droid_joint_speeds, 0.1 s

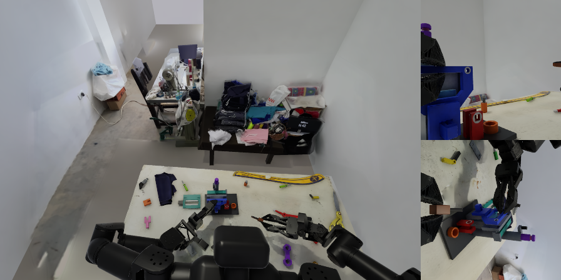R joints -69 -102 106 -131 -51 -13 30, 296 -170 140, 30 86 -41, 95 -32 0, 14. L joints -57 69 -117 -138 -40 43 33, 379 68 135, 76 -65 2, 4 2 -100, 11. Camera -62 75 1182, 63 3 -77, 7 -100 1

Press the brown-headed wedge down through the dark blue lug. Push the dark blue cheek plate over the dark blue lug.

[-0.20, 0.26, -0.40, -0.05, 0.56, 0.34, 0.77, 1.00, 0.00, 0.00, 0.00, 0.00, 0.00, 0.00, 0.00, 0.78]
